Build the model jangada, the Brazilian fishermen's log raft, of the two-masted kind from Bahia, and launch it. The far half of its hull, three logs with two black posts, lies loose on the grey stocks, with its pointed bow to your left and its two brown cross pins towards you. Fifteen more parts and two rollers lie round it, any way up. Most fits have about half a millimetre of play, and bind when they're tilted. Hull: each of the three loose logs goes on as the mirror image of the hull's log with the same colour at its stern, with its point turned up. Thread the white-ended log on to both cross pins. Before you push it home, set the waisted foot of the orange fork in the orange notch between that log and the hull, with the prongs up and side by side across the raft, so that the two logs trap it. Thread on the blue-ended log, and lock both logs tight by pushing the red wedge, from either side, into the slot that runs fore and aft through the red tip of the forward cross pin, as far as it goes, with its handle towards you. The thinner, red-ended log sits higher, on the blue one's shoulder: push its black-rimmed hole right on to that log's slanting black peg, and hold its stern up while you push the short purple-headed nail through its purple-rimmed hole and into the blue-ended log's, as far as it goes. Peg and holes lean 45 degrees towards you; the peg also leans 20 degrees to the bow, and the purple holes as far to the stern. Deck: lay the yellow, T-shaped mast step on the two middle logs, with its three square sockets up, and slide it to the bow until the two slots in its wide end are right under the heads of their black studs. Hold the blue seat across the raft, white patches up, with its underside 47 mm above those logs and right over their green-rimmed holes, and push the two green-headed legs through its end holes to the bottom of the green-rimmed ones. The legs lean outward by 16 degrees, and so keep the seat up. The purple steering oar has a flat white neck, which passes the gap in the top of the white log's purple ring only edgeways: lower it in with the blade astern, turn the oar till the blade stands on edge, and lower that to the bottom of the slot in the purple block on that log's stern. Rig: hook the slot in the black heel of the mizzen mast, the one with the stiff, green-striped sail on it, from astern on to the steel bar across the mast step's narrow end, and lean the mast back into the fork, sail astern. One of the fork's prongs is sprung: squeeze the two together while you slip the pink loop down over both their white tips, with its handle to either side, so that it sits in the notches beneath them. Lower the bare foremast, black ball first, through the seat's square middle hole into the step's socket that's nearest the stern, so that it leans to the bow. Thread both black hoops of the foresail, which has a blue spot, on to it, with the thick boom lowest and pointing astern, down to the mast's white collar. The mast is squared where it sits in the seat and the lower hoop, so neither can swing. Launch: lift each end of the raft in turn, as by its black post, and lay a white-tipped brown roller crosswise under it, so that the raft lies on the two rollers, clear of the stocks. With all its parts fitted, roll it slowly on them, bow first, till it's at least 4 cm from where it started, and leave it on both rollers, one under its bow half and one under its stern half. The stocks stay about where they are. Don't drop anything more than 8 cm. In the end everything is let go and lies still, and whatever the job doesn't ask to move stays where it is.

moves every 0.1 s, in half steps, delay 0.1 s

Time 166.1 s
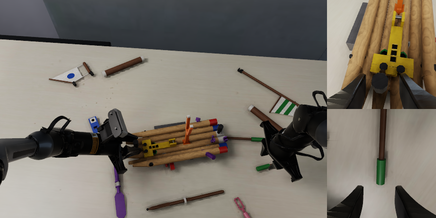C557 R572672318497600499527500404034 L480670332573564526534499406036

R495552494498500500500
R496550496
R496540498
R496534498
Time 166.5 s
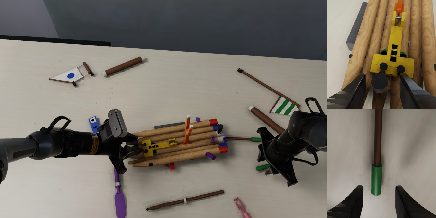C557 R572678317497600498526499404034 L480670332573564526534499406036

R496530498
R496528498
R494524499
R494524499
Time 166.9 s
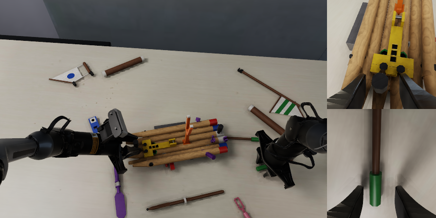C557 R572683317497600498526499403034 L480670332573564526534499406036

R496518498
R498510500
R498502504
hold
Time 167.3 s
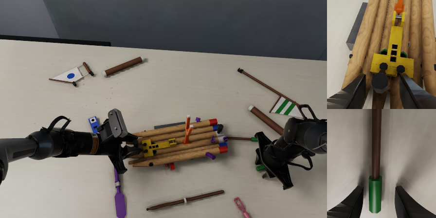C557 R572685317497600498526499403034 L480670332573564526534499406036

hold
R498500502
R498500504
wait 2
R498500500502500500466
R498500500502500500466
R500502500500500500480
R500502498500500500489
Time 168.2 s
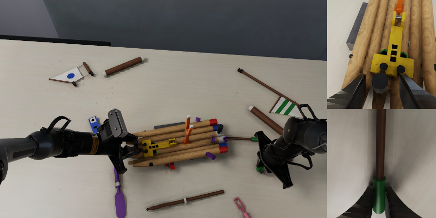C557 R572685318497600499526500404012 L480670332573564526534499406036

R500502498500500500489
R500500498500500500489
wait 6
R502494500 L496490500
R502486500500500498490 L492482499502500500500
R502462500 L477456494506500499500
R502438502 L461432492508498499500
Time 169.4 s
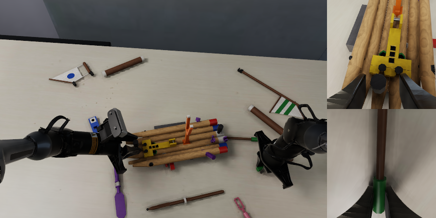C557 R572684318497600499527500404012 L479668331573563526533500406036

R497446490500472498490 L431428517512496497529
R494464484498444498490 L412438541515494492529
R492490485498424498490 L394468561511492489540
R493504487498418498490 L389486572509492487533
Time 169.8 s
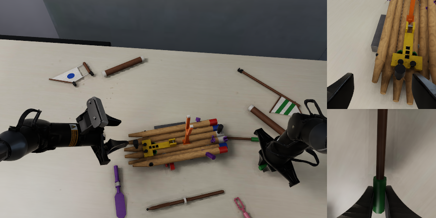C557 R571678316497600499547500412012 L465656338573558536539508408076

R495528492500438498490 L389512572503496486520
R500550496500460498490 L390528569498498484505
R502542500500480498490 L415556551494500484500
R503522506502492500490 L439580534492502485500
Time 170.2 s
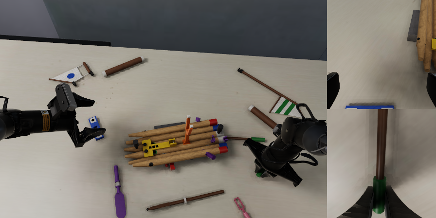C557 R569684314497600496569499428012 L447659350575553539543505410096

R503504508 L471562515495502488500
R503500506 L489532507499502492500
R504500504 L496504504
R504500504 L498496504
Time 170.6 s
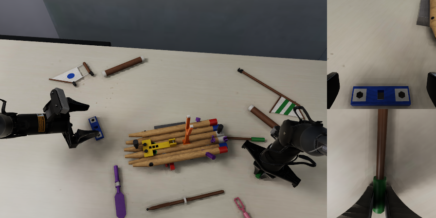C557 R569684314497600497571500429012 L443668351577552536542501409096

R502500504 L498498504
R502500504
R502500504
R502500504
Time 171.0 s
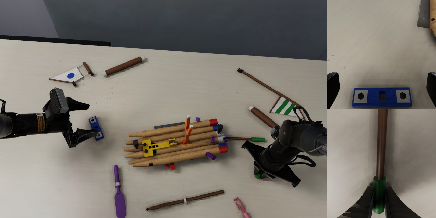C557 R569684314497600497571500429012 L443667352578551537542501409096

R502498504
R500498504
R500498504
hold
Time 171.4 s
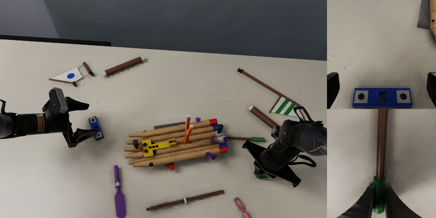C557 R570684314497600497571500429012 L443667352578550537542501409096

R500500502500500500516
R500500500500500500516
R500500500500500500512
hold
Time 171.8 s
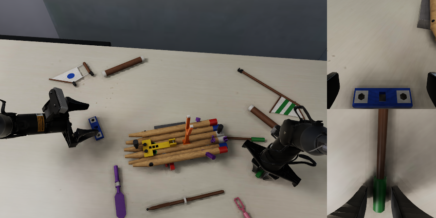C557 R570684315497600497571500429026 L443667352578550537542501409096

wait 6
R502488502502502500500
R503474508
R505444514502510500500
R506416519502516502500
R508426535498540504500
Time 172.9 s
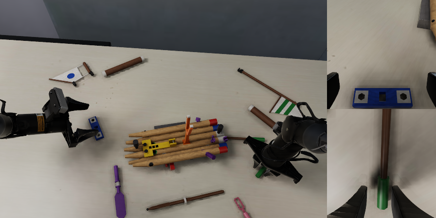C557 R570680317497600499569502427026 L443667352578550537542501409096

R509448549495560509500
R510462563493574511508
R511470565493580513508
R509470567493578515505
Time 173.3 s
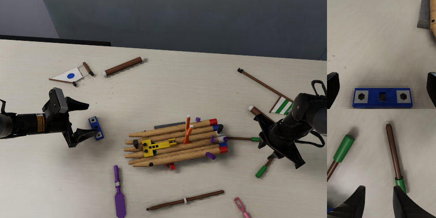C557 R573670329493600501538504408033 L443667352578550537542501409096

R509470567493578515500
R504496560493566513500
R501520550493556511500
R499524526493534507500
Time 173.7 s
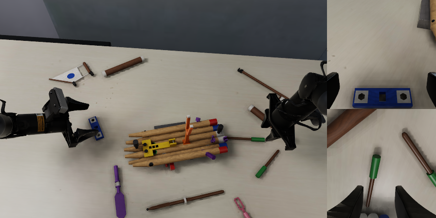C557 R574668339489599503503504400034 L443667352578550537542501409096

R497514510494516505500
R498502502498506502500
hold
hold
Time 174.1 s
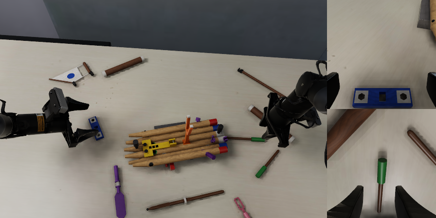C557 R574671342487599502493501400034 L443667352578550537542501409096

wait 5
R495504494498498500500
R491512489498494500500
R491526489496496500500
R491540489
R491550495
R492554497
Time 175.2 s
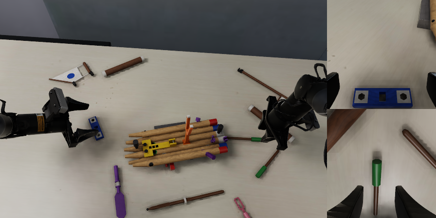C557 R574674340486599500493499400034 L443667352578550537542501409096

R492544499
R492538499
R492532501
R492530499
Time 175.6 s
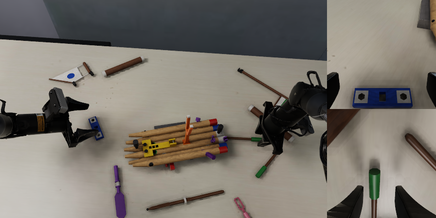C557 R573681340486599499492498400034 L443667352578550537542501409096

R492528499
R494528499
R496518502502500500500
R501510506
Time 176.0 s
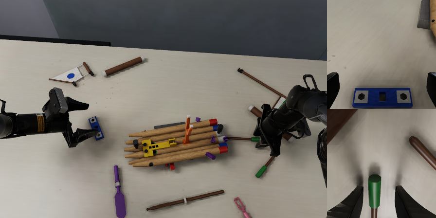C557 R573683340486599500492499400034 L443667352578550537542501409096

R501504506502502500500
R500504504
R501504506
R501504506
R500504504
R500502504
hold
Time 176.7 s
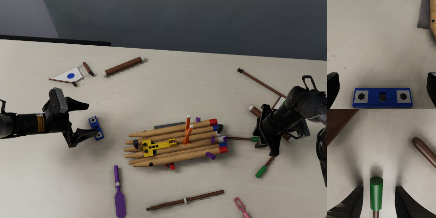C557 R573684341486599500492499400034 L443667352578550537542501409096

R500502500500500500465
R500500500500500500465
R500500500500498500480
R500500500500500500489
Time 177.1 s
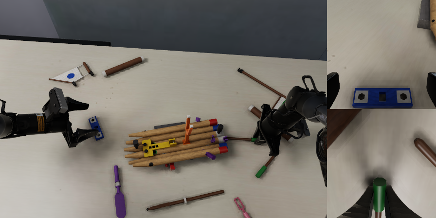C557 R573684341486599501492499400012 L443667352578550537542501409096

R500500500500500500489
R500500500500500500489
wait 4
R502490500500498498490
R502478498502496498490
R502456498
R502434498
R501442494500526500490
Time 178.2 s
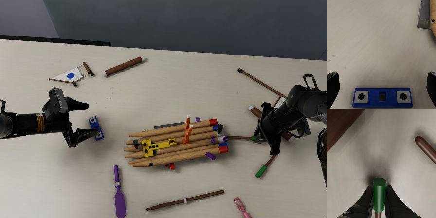C557 R573680342486599502492501400012 L443667352578550537542501409096

R501464492498554502490
R503490492498574502490
R505506491498582502490
R506532497500564502490
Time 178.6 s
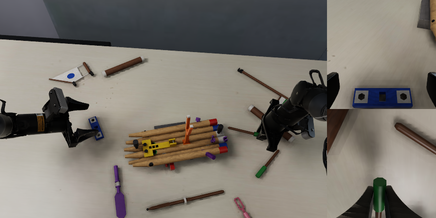C557 R573677341486599504465499406012 L443667352578550537542501409096

R504554502500542502490
R502544502502518500490
R500528498500508500490
R500510496
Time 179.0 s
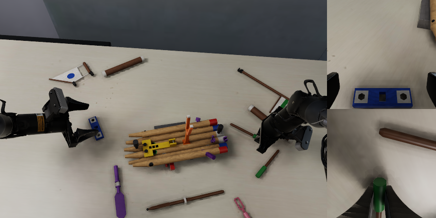C557 R574683341488599508444500417012 L443667352578550537542501409096

R497502494
R497502494
R497504492
R497502494
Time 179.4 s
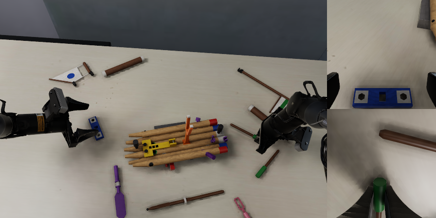C557 R574683341488599508444500417012 L443667352578550537542501409096

R498500496
hold
hold
R498498500500500500516
R498498500500500500516
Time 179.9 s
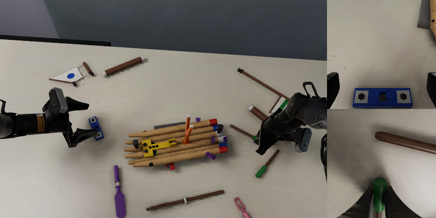C557 R574684340488599508444500417013 L443667352578550537542501409096

R500498500500500500512
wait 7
L502508496498498502500
L503518494496498502500
L501532494
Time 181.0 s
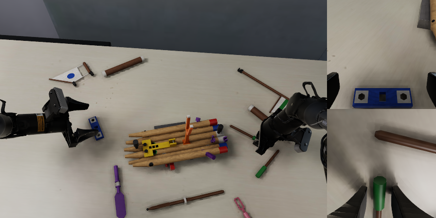C557 R574684341488599508444500417026 L443667352578550537542501409096

L503546494
L503556494
L503554494
L503544492
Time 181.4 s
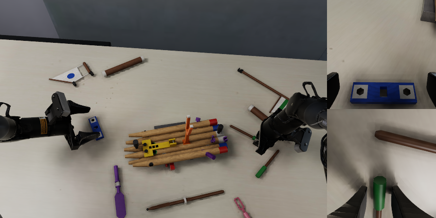C557 R574684341488599508444500417026 L443674352578550537543500410096

L503536492
L503532492
L503530492
L505528491
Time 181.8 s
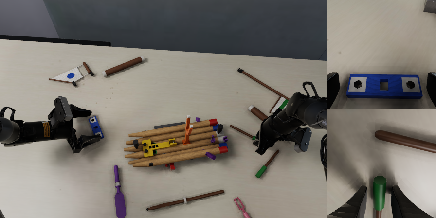C557 R574684341488599508444500417026 L443679352578550538543500410096

L505526491
L505520489
L503510494
L504500496500502502500
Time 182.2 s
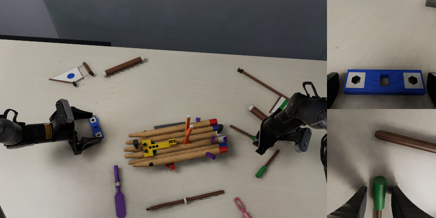C557 R574684341488599508444500417026 L443681352578550538543500410096

L504500496
L504502496
L503500494
L504500496
L504502496
L504500496
L504500496498502502460
L502500496498502500460
L502500496500502500460
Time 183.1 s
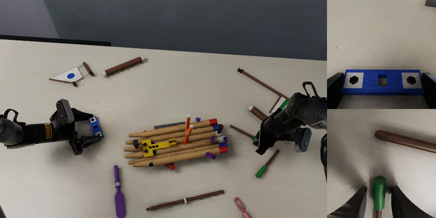C557 R574684341488599508444500417026 L443681352578550537543501410083

L502500496500500500460
L502500498500500500460
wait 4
R500486504502498500500 L500474498500500502490
R503472508504498500500 L500446498500502504490
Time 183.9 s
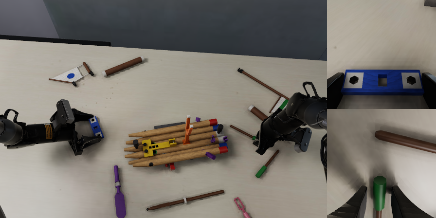C557 R574684341488599508444500417026 L443681352578551537543501410083

R508442503507496505500 L521426486503504506490
R511420493505496512500 L540420474502504504490
R514430477509494529507 L571420463504506502490
R513452469512494543507 L592422457504508500490
